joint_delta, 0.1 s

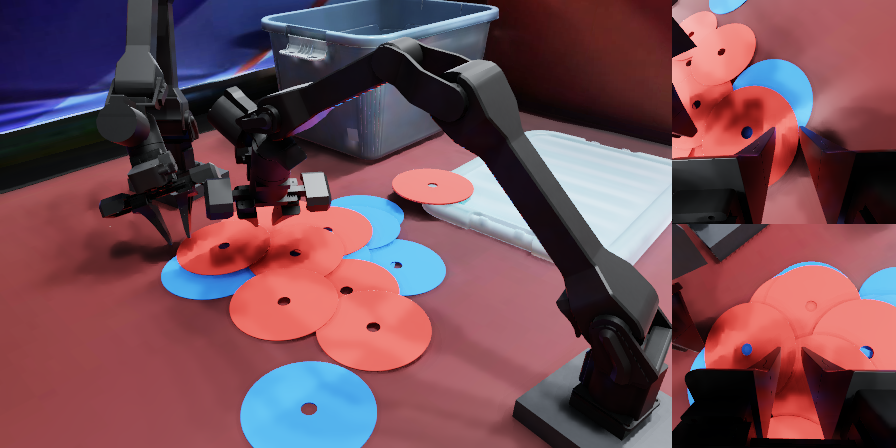R joints 16 135 106 -35 16 35, -27 121 55, 22 45 -87, 86 -51 -4, 23. L joints -55 76 23 -9 -20 -4, -139 204 41, -7 -55 -83, -83 50 -26, 26. Camera -516 -527 499, 62 62 -49, 71 -71 0

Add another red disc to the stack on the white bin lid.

R499501493510497504502 L500508492516503497499
